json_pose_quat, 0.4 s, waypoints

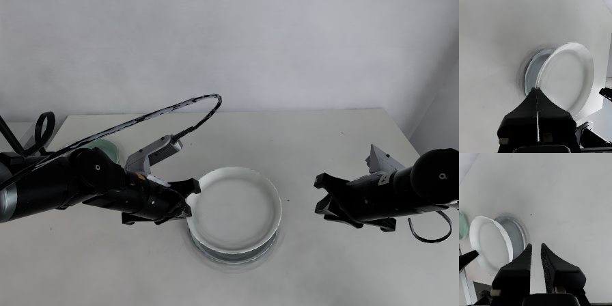R 279 -152 91, 36 38 -85, -27 -83 -49, 18. L 285 102 80, 32 -42 -85, 13 -87 48, 3. Camera 10 9 507, 71 2 -71, 1 -100 -2
{"right": {"position": [0.279, -0.152, 0.091], "rotation": [0.231, -0.945, 0.177, -0.149], "gripper": 0.018}, "left": {"position": [0.285, 0.102, 0.080], "rotation": [0.235, 0.956, 0.102, 0.145], "gripper": 0.003}}

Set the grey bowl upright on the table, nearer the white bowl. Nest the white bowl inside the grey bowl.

{"right": {"rotation": [0.232, -0.945, 0.178, -0.149], "gripper": 0.017}, "left": {"position": [0.288, 0.102, 0.078], "rotation": [0.232, 0.956, 0.105, 0.148], "gripper": 0.000}}
